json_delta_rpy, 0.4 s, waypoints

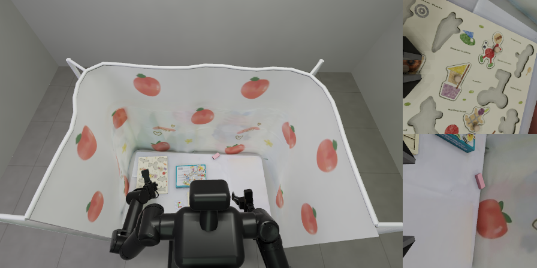R 251 -229 146, 80 12 -59, 14 -99 -1, 86. L 340 368 27, 45 15 -88, 31 -95 0, 19. Camera -112 40 1499, 51 -2 -86, -1 -100 1

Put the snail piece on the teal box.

{"right": {"position": {"x": 0.0, "y": 0.1, "z": 0.1}, "rotation": {"roll": 0.0, "pitch": 0.0, "yaw": 0.1}, "grip": 0.81}, "left": {"position": {"x": 1.0, "y": -0.9, "z": 0.0}, "rotation": {"roll": 0.5, "pitch": 0.0, "yaw": 0.0}, "grip": 0.05}}
